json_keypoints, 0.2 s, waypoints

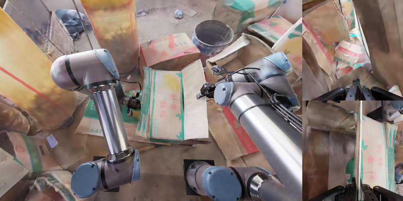R 374 -229 380, 1 58 -82, 3 82 58, 5. L 367 14 171, -41 -89 20, -35 36 87, 0. Camera 82 0 945, 42 3 -91, 3 -100 -1
{"right": {"points": [372.7, -298.1, 478.4, 373.7, -239.4, 373.0, 374.5, -218.8, 387.5]}, "left": {"points": [415.8, 121.2, 147.3, 363.3, 18.0, 180.2, 370.4, 10.8, 162.6]}}

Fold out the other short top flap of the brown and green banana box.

{"right": {"points": [372.7, -298.1, 478.4, 373.8, -237.2, 374.5, 374.4, -220.9, 386.0]}, "left": {"points": [410.6, 105.2, 146.9, 343.9, 11.0, 181.0, 350.2, 2.5, 164.0]}}
